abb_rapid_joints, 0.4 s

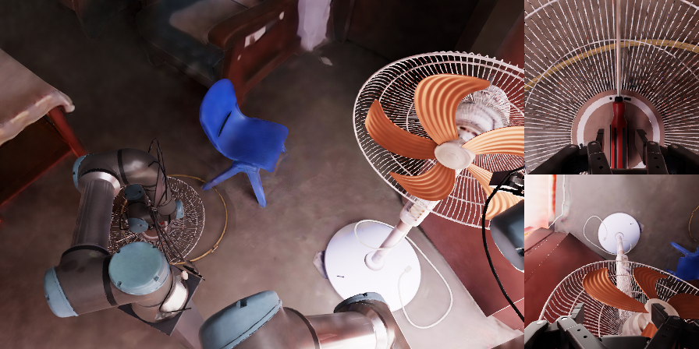R joints 45 -128 111 -95 -69 -42, 373 -352 1072, 49 1 -87, -2 100 0, 88. L joints 128 17 68 -175 -90 74, 343 740 35, 0 0 -100, 60 80 0, 44. Camera -142 -61 1676, 49 23 -84, 42 -91 0
T_ROB_R: MoveAbsJ [45.4,-127.6,110.8,-94.5,-69.1,-41.5], vmax, fine, tool0;
T_ROB_R: g_MoveTo 87.6;
T_ROB_L: MoveAbsJ [127.6,16.9,68.1,-174.8,-90.0,74.4], vmax, fine, tool0;
T_ROB_L: g_MoveTo 44.4;

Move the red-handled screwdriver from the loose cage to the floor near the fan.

T_ROB_L: MoveAbsJ [127.6,17.5,67.3,-174.6,-90.0,74.4], vmax, fine, tool0;
T_ROB_L: g_MoveTo 41.5;
